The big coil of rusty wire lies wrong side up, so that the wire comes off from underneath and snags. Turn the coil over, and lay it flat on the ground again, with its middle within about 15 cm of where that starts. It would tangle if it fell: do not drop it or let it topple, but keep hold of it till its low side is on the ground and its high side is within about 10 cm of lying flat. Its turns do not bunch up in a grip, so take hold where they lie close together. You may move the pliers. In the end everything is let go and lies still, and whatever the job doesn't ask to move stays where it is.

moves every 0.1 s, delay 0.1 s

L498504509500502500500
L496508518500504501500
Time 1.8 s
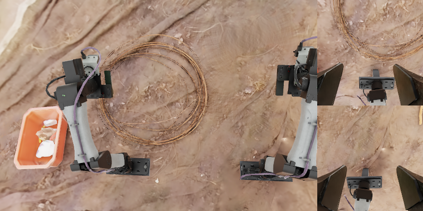C572 R574745327501590544600502494087 L395745335503588547600500495087

L493515530500507501500
L491518539501510502500
L492516537502510501500
L492516538503510500500
L492516539504511500500
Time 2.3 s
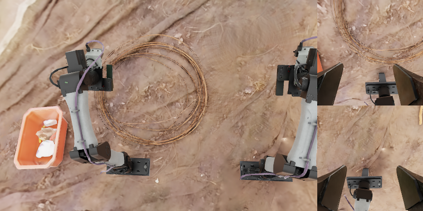C572 R574745327501590544600502494087 L392753347504590543599502486087

L491518542504512500500
L494511531504509500500
L494511531505510499500
L493511533506510499500
L490517539505511499500
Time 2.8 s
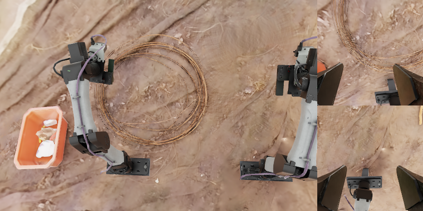C572 R574745327501590544600502494087 L389761358507590543597504476087

L493513531504509499500
L493514531505510500500
L493513532506510500500
L490519537506511500500
L492515529505509499500
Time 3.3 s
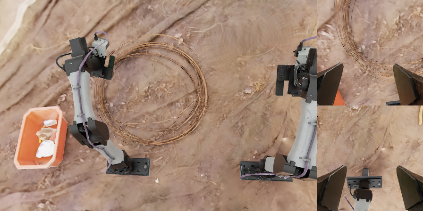C572 R574745327501590544600502494087 L386771369510590542594506466087

L492517528505509499500
L492516530506510499500
L490523534506511499500
L492519527505509498500
L492520526505509499500
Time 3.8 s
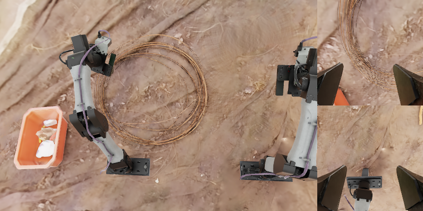C572 R574745327501590544600502494087 L382782378513590541590506457087

L491519528506510499500
L490527531506511499500
L492521525505509498500
L492521524505509499500
L492521526506510499500
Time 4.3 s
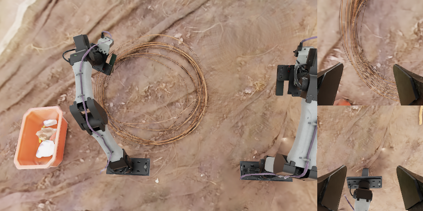C572 R574745327501590544600502494087 L378792385516590541586508449087

L490528529506511499500
L492522523505509498500
L492524521505509498500
L492523522507510499500
L491527525507510499500
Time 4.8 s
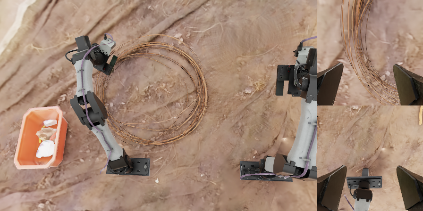C572 R574745327501590544600502494087 L375804391519589541580510441087

L493524520506509499500
L494522517505508498500
L495516516506507498500
L495515515505507498500
L496515513504506498500
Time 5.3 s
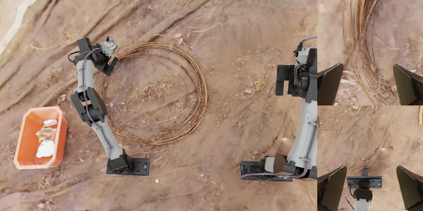C572 R574745327501590544600502494087 L373813396521588542575513436087

L497513511504505498500
L498509511504505497500
L498507510504504497500
L498509509503504497500
L498510508503504497500
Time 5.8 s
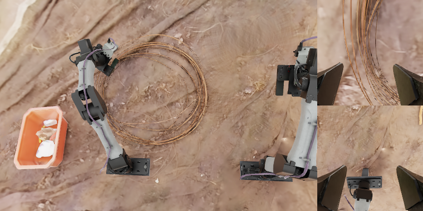C572 R574745327501590544600502494087 L372818397522588543573514433087

L498509509503504497500
L498505508503503497500
L499502507503502497500
L500500506503502497500
L500499506503502497500
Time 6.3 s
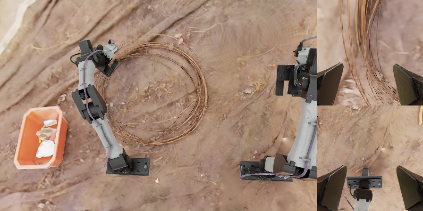C572 R574745327501590544600502494087 L371820398522588543571515432087

L501499505502502497500
L501499505502501496500
L500500504502501497500
L500501501
L501502500
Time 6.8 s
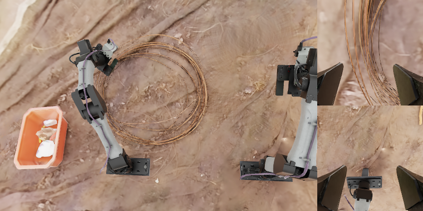C572 R574745327501590544600502494087 L371820399525586544571515431087

L501502500
L501502500
hold
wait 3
L506514505
L510526511
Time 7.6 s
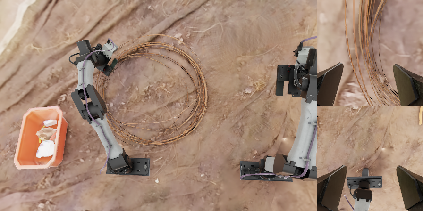C572 R574745327501590544600502494087 L371820400526585545571515431087

L514538516
L515539519
L517531522
L513514520
L509508519503498502500
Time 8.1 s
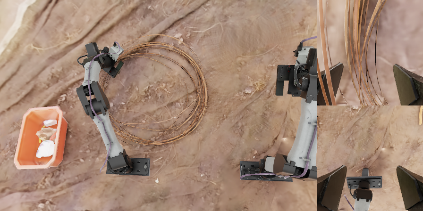C572 R574745327501590544600502494087 L375838404528586542570512429087

L506506517502498502500
L505509517501497502500
L507512512
L508511508
L506507507
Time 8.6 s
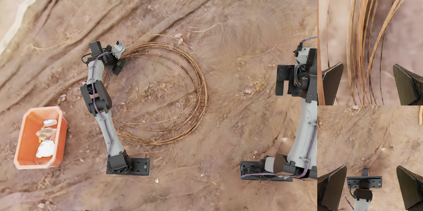C572 R574745327501590544600502494087 L377842408528585544570513430087

L505504509500498502500
L504503509501498503500
L504505508500498503500
L505506506499498502500
L504505505499498502500
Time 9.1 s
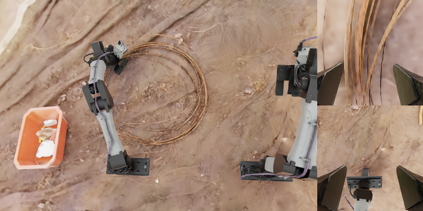C572 R574745327501590544600502494087 L378844411528585545570514430087

L503504501498497502500
L503504499498497502460
L503504499498497502460
L503504498498498502460
L502504499498498502460
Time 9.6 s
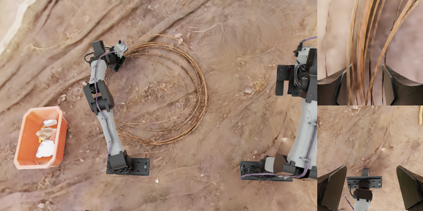C572 R574745327501590544600502494087 L378844412527585545571514431041

L502503499498499502460
L503503497498499500471
L502503497498499500471
L502503497498500500471
L502503497
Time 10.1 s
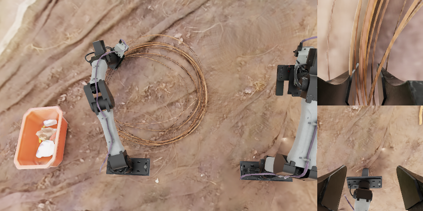C572 R574745327501590544600502494087 L378844412526585546571515432029

L502502497
L502502497
L502502497
L502502498
L502501499
L501501499
L501501498
L501501499
L501501498
L501501498
L501501499
L501501499
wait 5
L502490500501500502490
R500500501 L502480500503501503490
R500499502501501500500 L504465501505501505490
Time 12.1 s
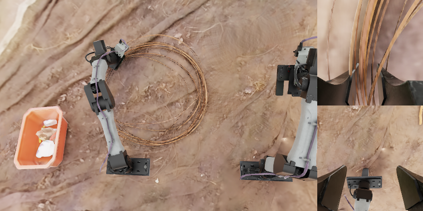C572 R574745327501590544600502494087 L378845412525586545571515432029

R500499503 L505450503507501507490
R500499503501502501500 L503440508510501507490
R500498504502502501500 L502428513514502507490
R500498505502503501500 L502419516516502507490
R500498505502503501500 L498427518516501504490
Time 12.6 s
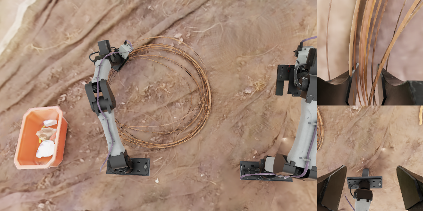C572 R574745328501590544600502493087 L383840407518589542568519429029

R500498504 L495432523517501502490
R500498505 L495426523518501503490
R500498505 L493431521517501502490
R501498505 L493432522517501501490
R501498505 L494434524518501501490
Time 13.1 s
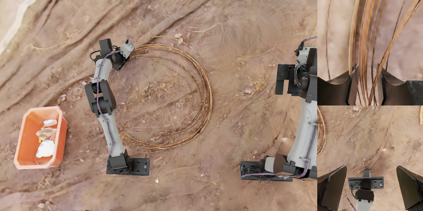C572 R574745328501590544600503492087 L384834407516589543567523429029

R501498506502502501500 L497424522519501502490
R501497506502502501500 L496425521519501502490
R501497506502502501500 L496428523519501501490
R500497506502502501500 L500420524520502502490
R500496505502502501500 L497427522519502501490
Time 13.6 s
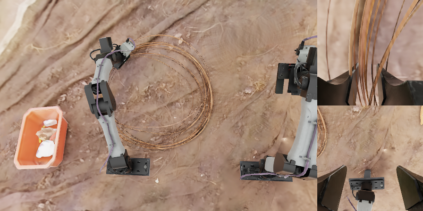C572 R574745329501589545599504490087 L386828407514588545565526429029

R500496503 L495431521518501501490
R500497503502502500500 L498422521520502502490
R499499502 L497427520519501501490
L496429520518501501490
L496432521518501500490
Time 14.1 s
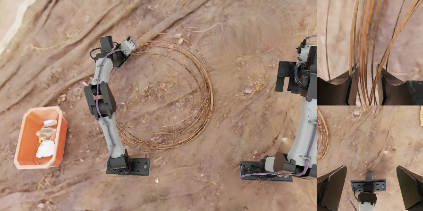C572 R574744330501588547599505488087 L387822407512587548564530429029

R500499501501501500500 L499423519519502501490
L498424519519501501490
L497426518519501501490
R500499502501501501500 L500419516519502502490
R500499501 L497426515518501501490
